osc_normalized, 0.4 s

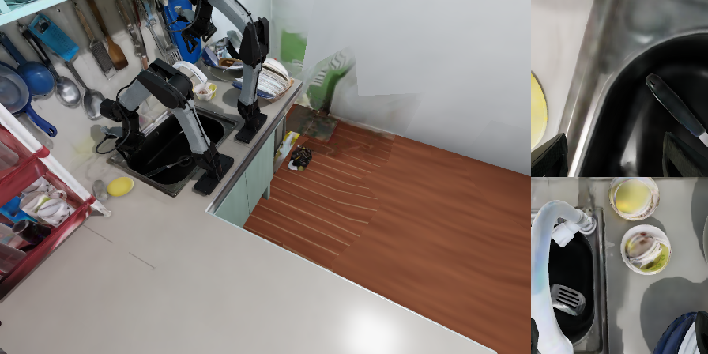R 269 -202 453, 44 -1 -90, -1 -100 0, 98. L 338 249 186, 20 30 -93, 31 -92 -23, 60. Camera -467 617 962, 27 -53 -80, -89 -46 0

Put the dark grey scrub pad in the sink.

[0.000, 0.000, 0.000, 0.000, 0.000, 0.000, -1.00, 0.020, 0.245, 0.071, 0.056, 0.142, -0.417, -0.23]
